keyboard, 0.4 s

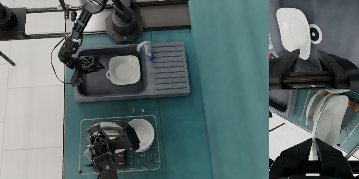R -118 937 82, -14 94 31, 41 34 -85, 3. L -171 1187 460, 68 73 0, -73 68 -4, 33. Camera 1275, 0 96 29, 100 0 0

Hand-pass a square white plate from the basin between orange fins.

R> a11 f33 s19 i12 e17 j3 x3 L> d3 f6 q1
